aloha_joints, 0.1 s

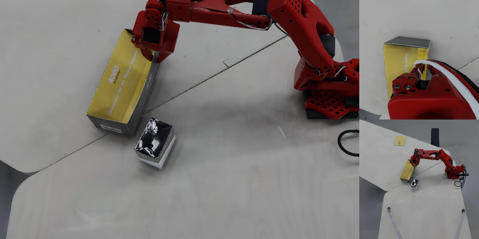R joints 10 41 -42 80 0, 292 -55 48, 18 -3 -98, -96 23 -18, 3. Camera 212 262 527, 5 -38 -92, -100 0 -5
[0.179, 0.723, -0.739, 1.399, -0.004, 0.03]

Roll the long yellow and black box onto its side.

[0.179, 0.628, -0.661, 1.380, -0.004, 0.00]
